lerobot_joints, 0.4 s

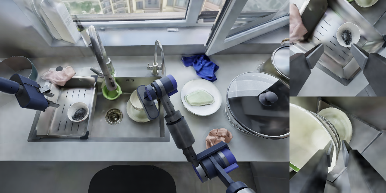R joints 135 -94 -100 -72 6 105 93, 523 -94 168, 18 9 -98, -89 -42 -20, 16. L joints 32 43 -36 -106 -69 90 -12, 516 340 300, 16 -19 -97, -79 -62 -1, 60. Camera 227 -117 965, 42 3 -91, 1 -100 -3
{"right_j1.pos": 135.4, "right_j2.pos": -94.2, "right_j3.pos": -99.7, "right_j4.pos": -71.7, "right_j5.pos": 5.8, "right_j6.pos": 105.1, "right_j7.pos": 93.1, "right_grip.pos": 18, "left_j1.pos": 32.0, "left_j2.pos": 42.6, "left_j3.pos": -36.3, "left_j4.pos": -105.6, "left_j5.pos": -69.4, "left_j6.pos": 90.3, "left_j7.pos": -12.2, "left_grip.pos": 66}

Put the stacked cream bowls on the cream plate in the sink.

{"right_j1.pos": 133.5, "right_j2.pos": -92.9, "right_j3.pos": -101.9, "right_j4.pos": -67.5, "right_j5.pos": 7.5, "right_j6.pos": 98.5, "right_j7.pos": 93.6, "right_grip.pos": 0, "left_j1.pos": 32.2, "left_j2.pos": 42.9, "left_j3.pos": -35.9, "left_j4.pos": -105.5, "left_j5.pos": -69.1, "left_j6.pos": 90.4, "left_j7.pos": -12.3, "left_grip.pos": 66}
